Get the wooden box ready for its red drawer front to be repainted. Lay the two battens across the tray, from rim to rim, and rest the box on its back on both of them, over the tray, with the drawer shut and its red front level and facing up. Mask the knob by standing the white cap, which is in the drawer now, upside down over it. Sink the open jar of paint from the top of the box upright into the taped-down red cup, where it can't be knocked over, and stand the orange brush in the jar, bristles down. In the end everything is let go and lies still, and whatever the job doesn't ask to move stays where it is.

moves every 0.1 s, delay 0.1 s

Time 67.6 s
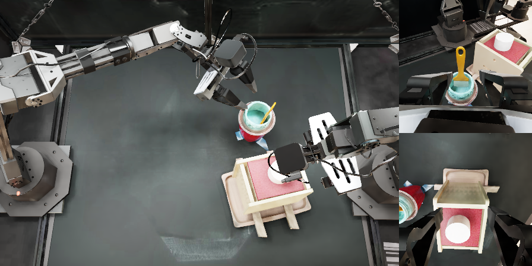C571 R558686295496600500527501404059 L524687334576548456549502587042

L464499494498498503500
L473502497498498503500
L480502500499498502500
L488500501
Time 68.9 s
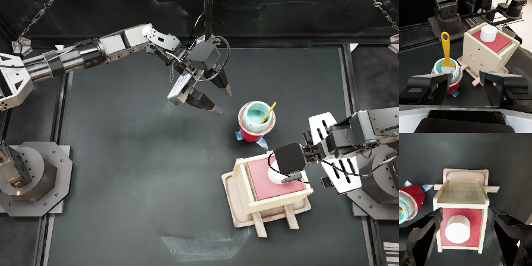C571 R558686295496600500527501404059 L511687331575550457547506588042

hold
hold
hold
hold
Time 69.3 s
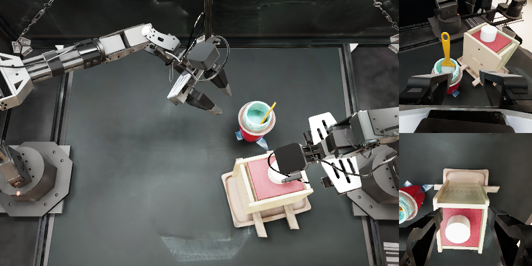C571 R558686295496600500527501404059 L511687331575550457547506588042

hold
hold
hold
hold
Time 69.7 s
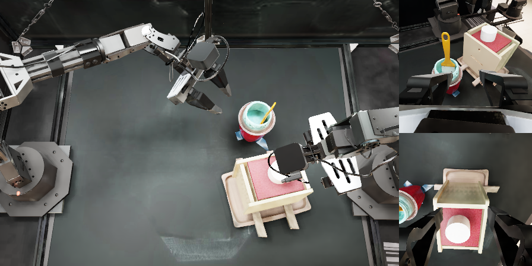C571 R558686295496600500527501404059 L511687331575550457547506588042

hold
hold
hold
hold
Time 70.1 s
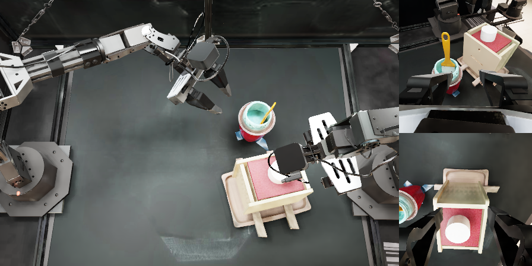C571 R558686295496600500527501404059 L511687331575550457547506588042

done
